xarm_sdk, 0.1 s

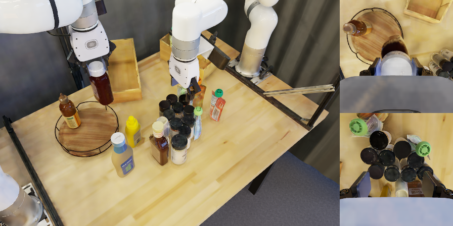R -58 -66 217, 2 0 -100, -100 9 -2, 77. L 125 138 308, 1 1 -100, -19 -98 -1, 50. Camera -526 371 890, 49 -40 -78, -63 -77 0
right.set_servo_cartesian([-57.7, -65.6, 217.4, -178.8, 0.2, -95.0])
right.set_gripper_position(739)
left.set_servo_cartesian([124.6, 138.2, 307.9, -179.5, -0.6, -11.2])
left.set_gripper_position(479)

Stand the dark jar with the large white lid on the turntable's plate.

right.set_servo_cartesian([-111.1, -16.0, 205.9, -180.0, 0.2, -94.9])
right.set_gripper_position(753)
left.set_servo_cartesian([145.3, 164.5, 262.2, -180.1, -0.3, -9.9])
left.set_gripper_position(347)
